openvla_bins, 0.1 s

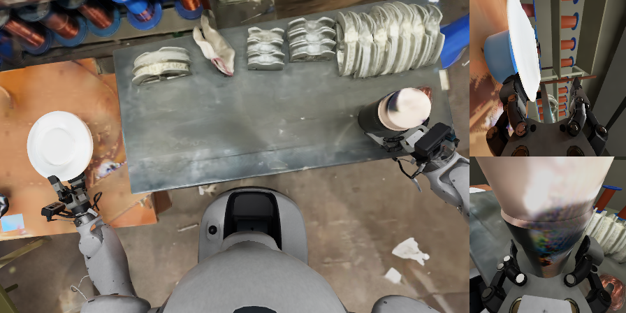R 379 -110 609, -69 -71 12, 69 -71 -14, 120. L -559 58 777, -40 -91 -13, 0 14 -99, 83. Camera 836, -8 -1 -100

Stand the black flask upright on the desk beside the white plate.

128 128 128 128 128 128 246 128 128 128 128 128 128 178
